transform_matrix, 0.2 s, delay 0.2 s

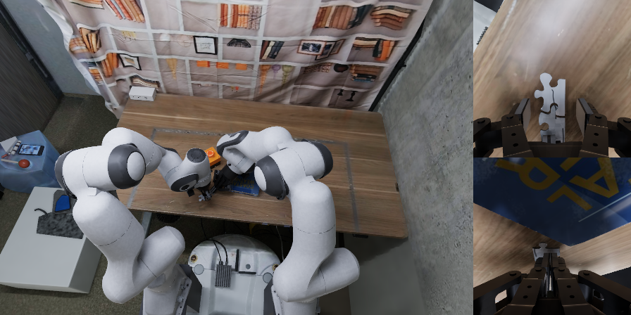R 405 107 23, -41 57 -71, -82 -57 1, 1. L 380 152 30, 0 0 -100, 84 55 0, 46. Camera -168 -22 1219, 54 3 -84, 6 -100 1
right matrix: 0.403 -0.819 -0.408 0.405 -0.585 -0.573 0.574 0.107 -0.704 0.008 -0.710 0.023; gripper: 0.001
left matrix: -0.547 0.837 0.005 0.380 0.837 0.547 0.002 0.152 -0.001 0.005 -1.000 0.030; gripper: 0.046

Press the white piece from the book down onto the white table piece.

right matrix: 0.402 -0.820 -0.408 0.407 -0.584 -0.573 0.576 0.109 -0.706 0.007 -0.709 0.017; gripper: 0.000
left matrix: -0.553 0.833 0.003 0.380 0.833 0.553 0.000 0.152 -0.002 0.003 -1.000 0.028; gripper: 0.010
